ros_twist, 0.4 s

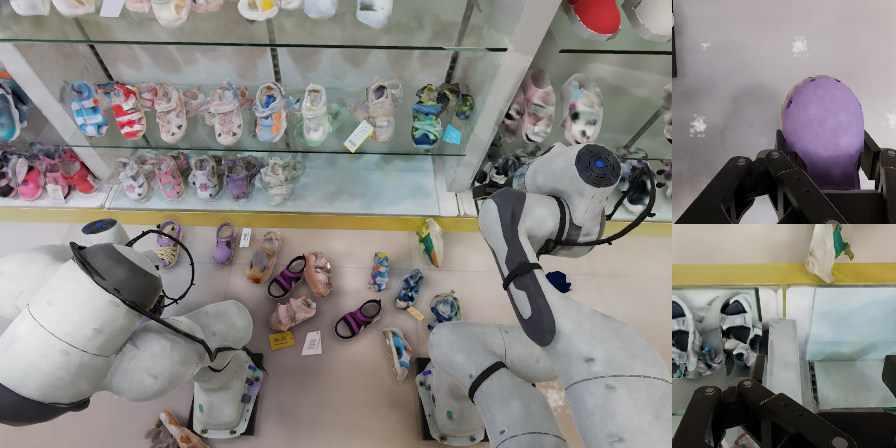R 347 -364 405, 48 0 -87, 1 100 0, 88. L 126 541 102, -29 2 -96, 3 100 1, 54. Camera -192 9 1108, 54 1 -84, 3 -100 0

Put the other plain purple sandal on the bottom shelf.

right_twist: {linear: {x: 0.000, y: 0.000, z: 0.000}, angular: {x: 0.00, y: 0.00, z: 0.00}}
right_gripper: {position: 0.088}
left_twist: {linear: {x: 0.000, y: 0.001, z: -0.004}, angular: {x: -0.01, y: -0.01, z: 0.00}}
left_gripper: {position: 0.015}
